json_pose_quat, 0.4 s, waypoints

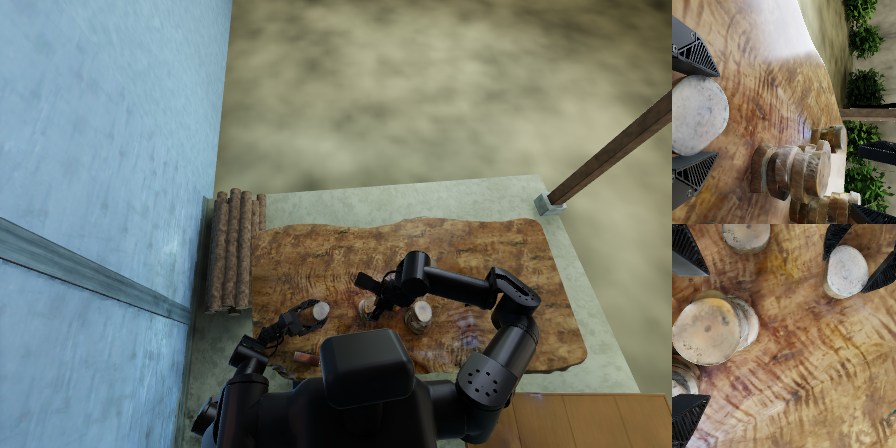R 312 -117 134, 10 17 -98, 88 -47 1, 99. L 314 80 34, 40 -85 -35, -90 -43 0, 69. Camera 68 45 1310, 44 -3 -90, -6 -100 0
{"right": {"position": [0.312, -0.117, 0.134], "rotation": [0.048, -0.852, -0.514, -0.089], "gripper": 0.099}, "left": {"position": [0.314, 0.080, 0.034], "rotation": [0.305, 0.692, -0.440, 0.484], "gripper": 0.069}}

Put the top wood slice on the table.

{"right": {"position": [0.308, -0.116, 0.096], "rotation": [0.047, -0.851, -0.518, -0.076], "gripper": 0.098}, "left": {"position": [0.316, 0.080, 0.023], "gripper": 0.054}}
